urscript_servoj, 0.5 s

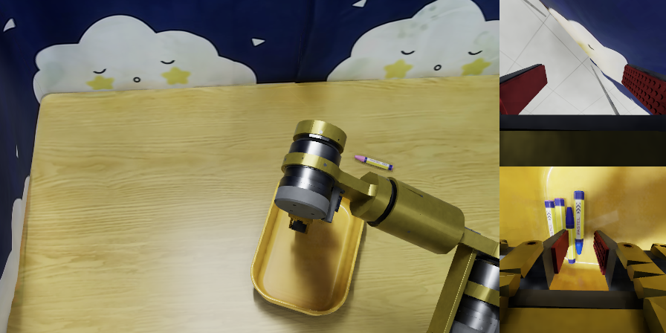R joints -59 109 -154 87 13 -115 2, 425 -92 25, 14 -5 -99, -92 37 -15, 31. L joints -152 -63 118 -115 -87 143 -31, 362 437 288, -5 -1 -100, -68 -73 5, 83. Camera 43 26 934, 47 -2 -88, -5 -100 0
servoj([-1.0246, 1.8961, -2.6915, 1.5161, 0.2312, -2.0133, 0.0349]) # right
rq_move(159) # right
servoj([-2.6573, -1.0936, 2.0512, -2.0134, -1.5269, 2.4972, -0.5353]) # left
rq_move(0) # left

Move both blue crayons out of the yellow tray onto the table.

servoj([-1.0283, 1.8925, -2.6937, 1.5263, 0.2360, -2.0260, 0.0417]) # right
rq_move(153) # right
